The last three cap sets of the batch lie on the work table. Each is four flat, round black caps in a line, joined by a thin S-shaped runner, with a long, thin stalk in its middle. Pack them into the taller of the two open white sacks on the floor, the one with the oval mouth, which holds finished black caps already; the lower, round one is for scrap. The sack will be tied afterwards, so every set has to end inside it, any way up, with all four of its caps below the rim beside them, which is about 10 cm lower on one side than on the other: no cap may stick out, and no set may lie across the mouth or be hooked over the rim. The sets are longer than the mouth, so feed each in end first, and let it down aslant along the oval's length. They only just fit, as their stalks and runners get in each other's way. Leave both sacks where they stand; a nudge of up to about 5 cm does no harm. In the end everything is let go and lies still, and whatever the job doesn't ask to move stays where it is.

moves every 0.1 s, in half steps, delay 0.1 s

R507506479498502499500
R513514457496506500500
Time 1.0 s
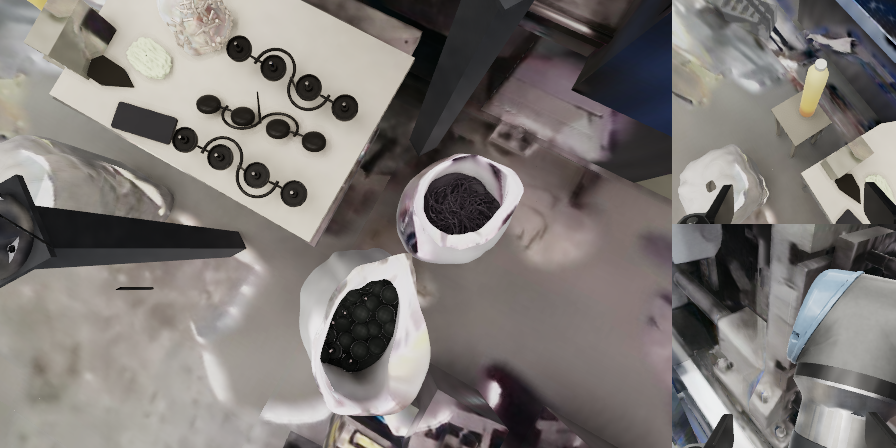C583 R513537421478557579594490533088 L281539330479588542588498548088

R524530418489512500500
R530542384486516498500
R534564342479522497500
R533582309475526497500
R525604283472530498500
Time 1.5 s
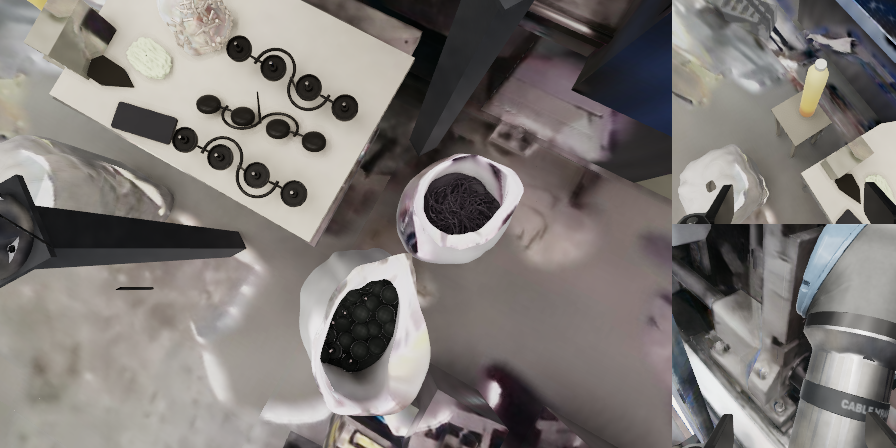C583 R517542405485563576596491527088 L281539330479588542588498548088

R519622267470532499500
R503638264468534499500
R491650266467536500500
R473664273465536500500
R461674280464536501500
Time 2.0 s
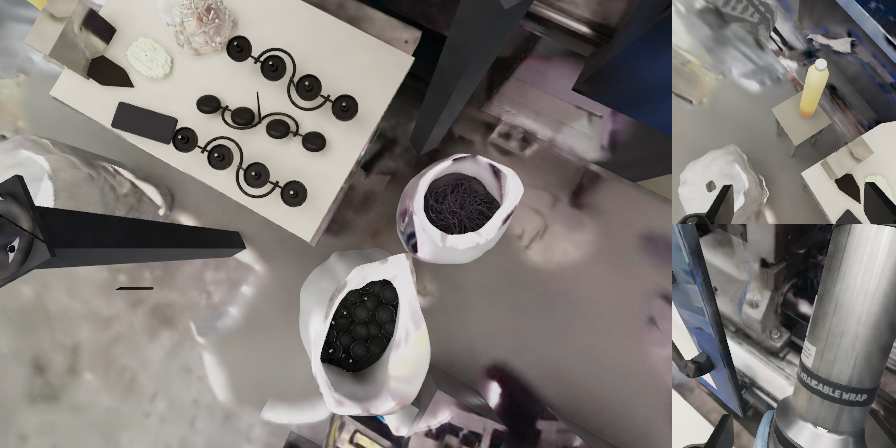C583 R518562370497575566599494511088 L281539330479588542588498548088

R444684293463538503460
R432692305463538503460
R418702323463538505460
R407708335464538508490
R396716357463540510460
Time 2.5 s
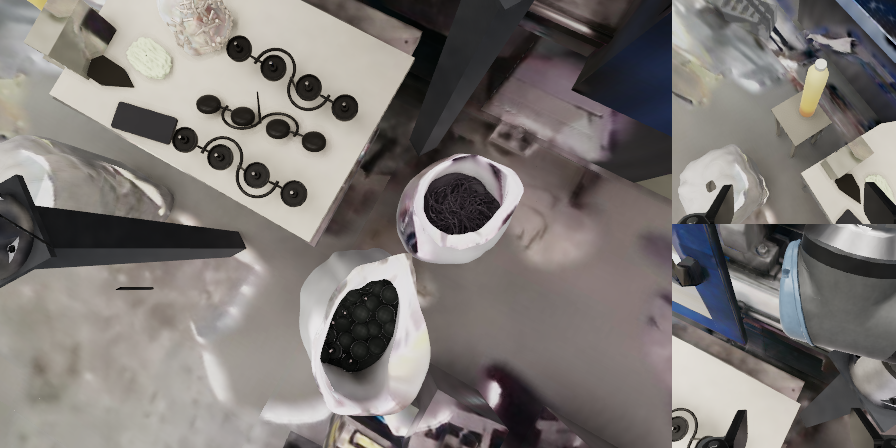C583 R509590340507586550600496492056 L281539330479588542588498548088

R388722375460540511472
R380728400459542512481
R374732419459542512481
R372736449458544516495
R370736472457546518500
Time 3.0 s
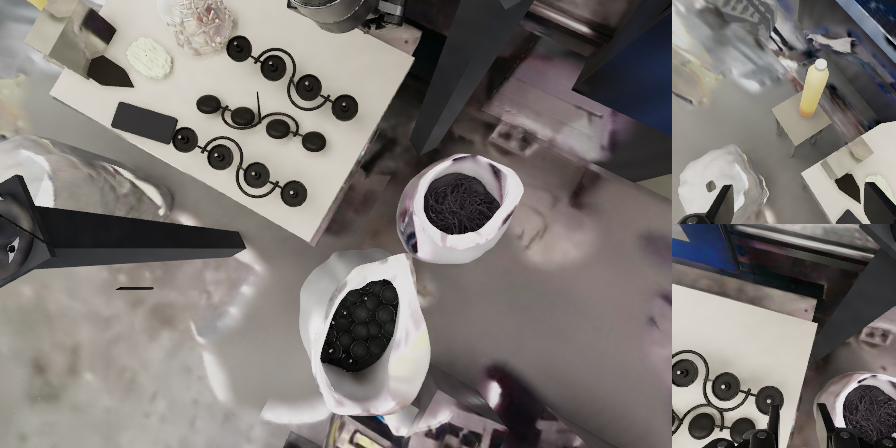C583 R492623323510595529596498472028 L281539330479588542588498548088

R375732505455546522500
R379724529454548523500
R397700554458546525500
R413678572460544526500
R433644582465540524500
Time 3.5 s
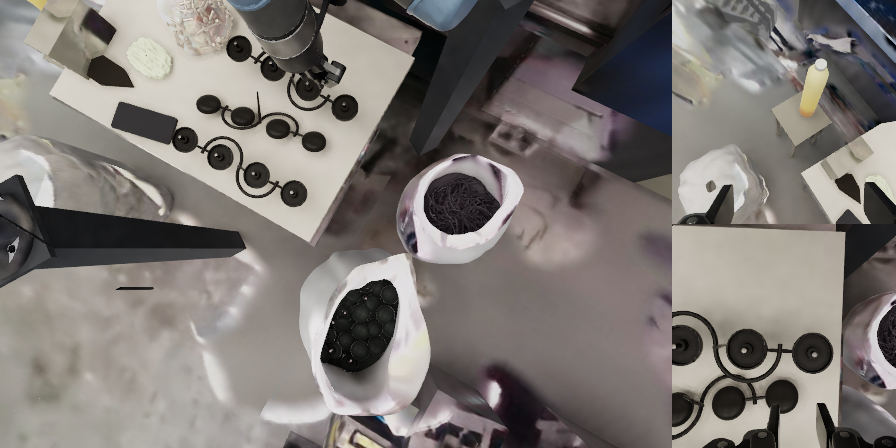C583 R473657325503600505587500450028 L281539330479588542588498548088

R451618585468536523500
R466586575474528519500
R478562564480522515500
R487540544487516509500
R494524528493510506500
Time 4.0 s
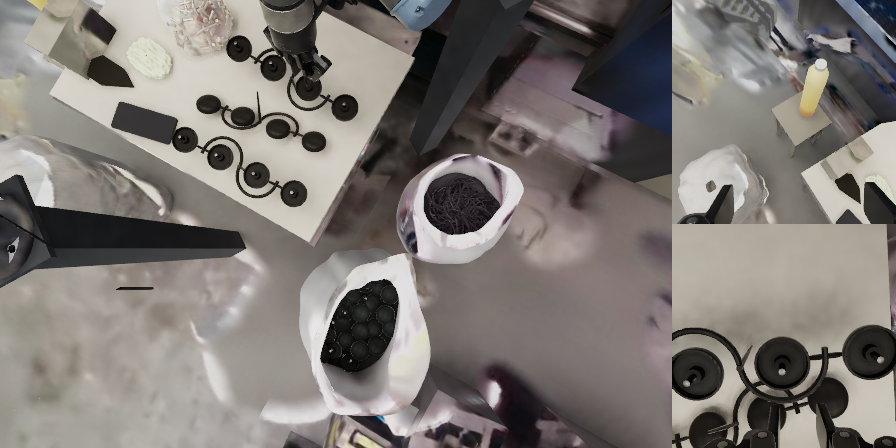C583 R467672336493599491577500437028 L281539330479588542588498548087

R497512516497506503500
R499506508
R500504504
hold
hold
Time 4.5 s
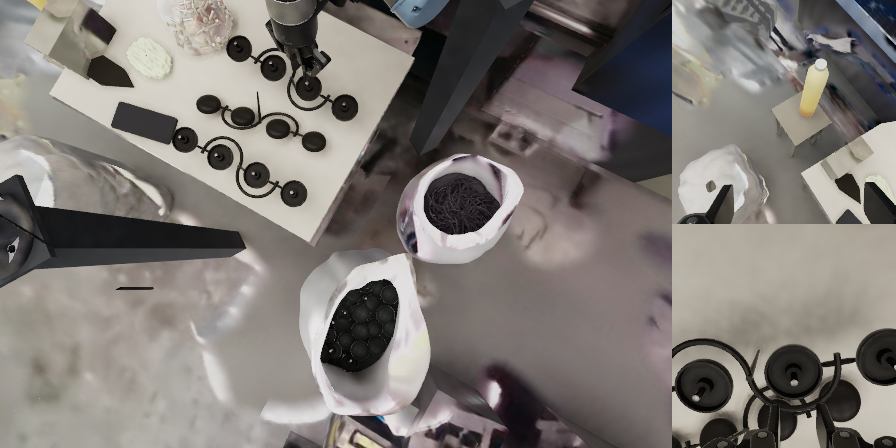C583 R466673337491599490576500435028 L281539330479588542588498548088

hold
hold
R500524500
R499548502
R499566502500502500500
R498576499
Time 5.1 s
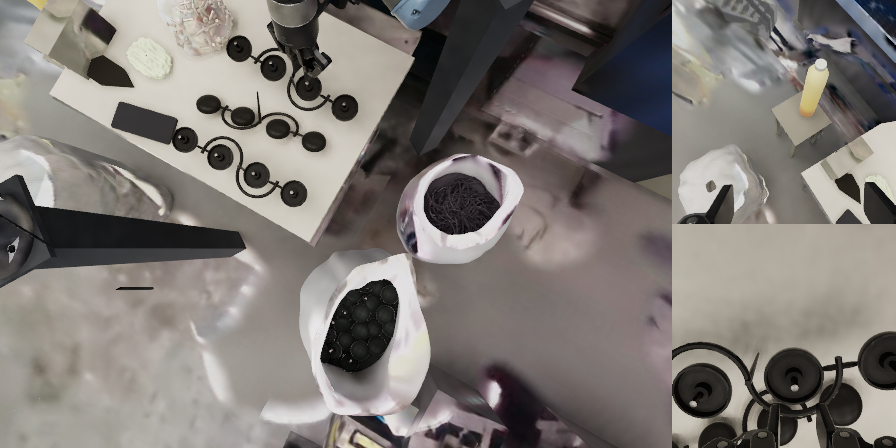C583 R467677338491599490576500435028 L281539330479588542588498548087

R498576499
R496572498
R496556498
R496542498
R498526499500500500472
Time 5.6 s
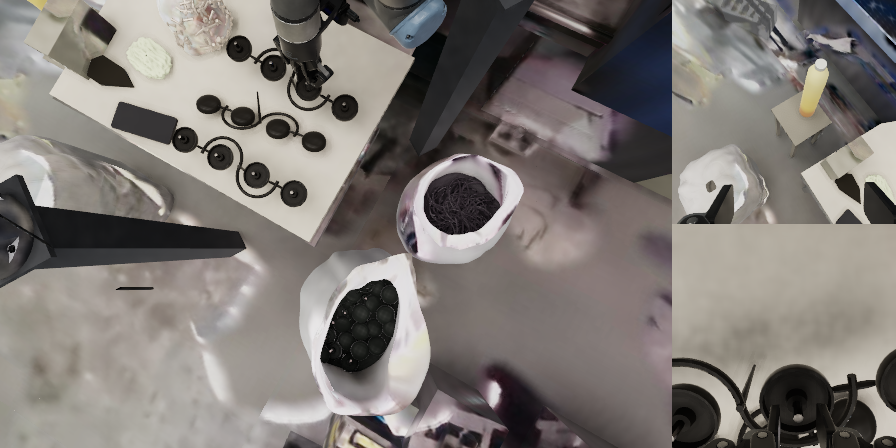C583 R466687338491599490575500434028 L281539330479588542588498548087

R498514499500500500472
R498506499500500500472
hold
R498498499500500500487
R498498499500500500493
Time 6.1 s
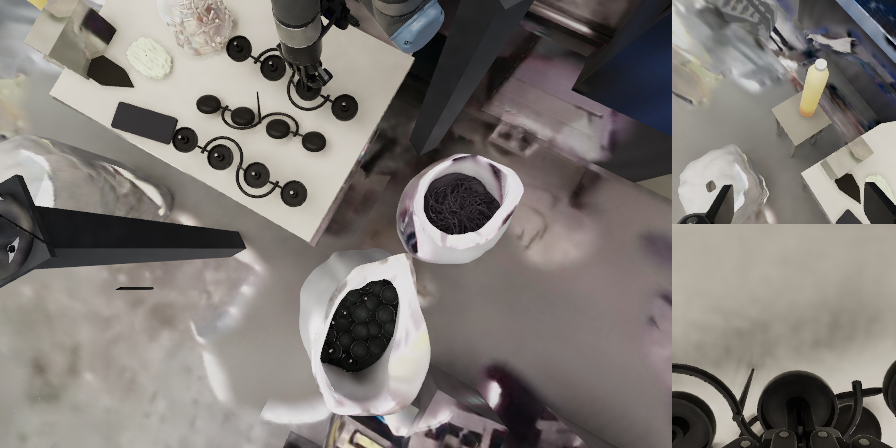C583 R466689338491599490575500434007 L281539330479588542588498548087

R498496499500500500493
R498496499500500500493
R498474499
R499452497
R502422495
R506398492
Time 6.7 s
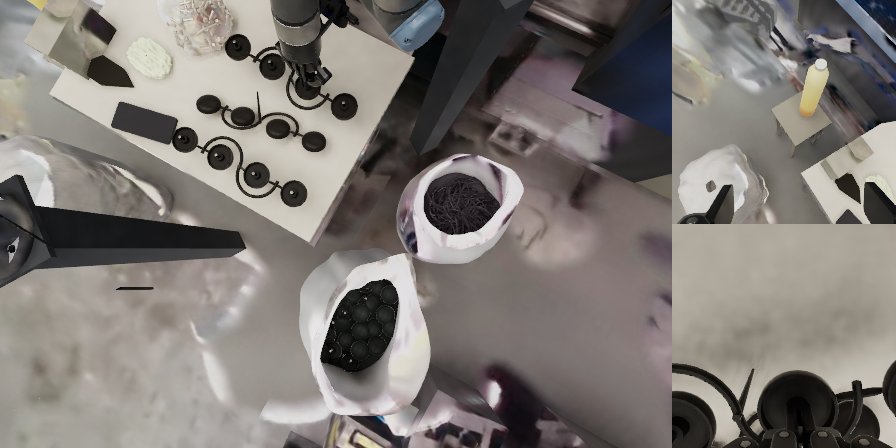C583 R466685338491599490575500434007 L281539330479588542588498548087

R508384488
R511376485
R511390485
R510406487
R509436491
